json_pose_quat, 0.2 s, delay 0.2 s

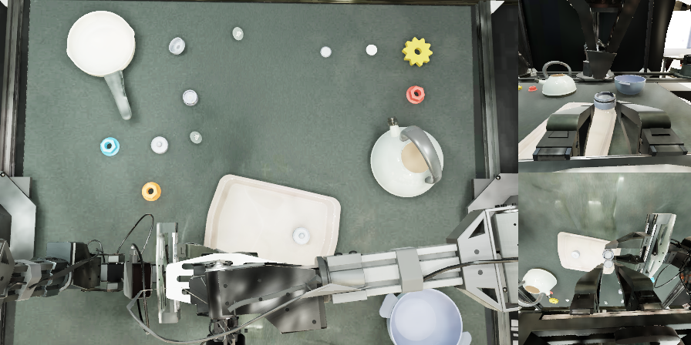R -50 35 145, 1 -1 -100, 0 100 -1, 18. L -55 40 96, 1 -100 8, -100 -1 0, 24. Camera 7 17 856, 11 -3 -99, 0 -100 3
{"right": {"position": [-0.050, 0.035, 0.145], "rotation": [0.004, -0.001, 1.000, -0.006], "gripper": 0.018}, "left": {"position": [-0.055, 0.040, 0.096], "rotation": [0.518, 0.481, -0.478, 0.521], "gripper": 0.024}}

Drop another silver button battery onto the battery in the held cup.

{"right": {"position": [-0.055, 0.035, 0.132], "rotation": [0.001, 0.002, 1.000, -0.004], "gripper": 0.000}, "left": {"rotation": [0.517, 0.481, -0.478, 0.522], "gripper": 0.015}}
